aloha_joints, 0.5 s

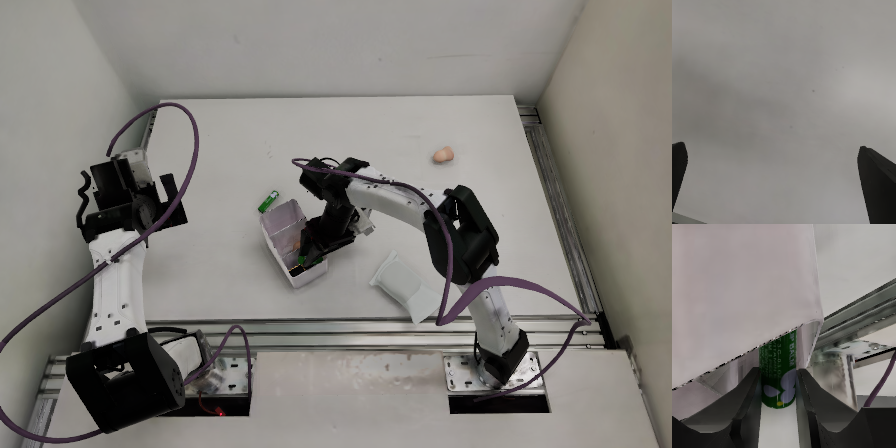R joints 46 125 102 -63 -21 107, 234 88 88, -22 30 -93, -85 -52 4, 18. L joints 19 63 54 -37 0 1, 280 402 188, 65 23 -73, 30 -95 -3, 90. Camera -175 21 939, 50 0 -86, -1 -100 -1
[0.331, 1.094, 0.944, -0.653, -0.004, 0.025, 0.99, 0.799, 2.190, 1.785, -1.101, -0.371, 1.869, 0.20]

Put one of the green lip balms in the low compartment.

[0.331, 1.094, 0.944, -0.653, -0.004, 0.025, 0.99, 0.797, 2.194, 1.800, -1.127, -0.372, 1.868, 0.00]
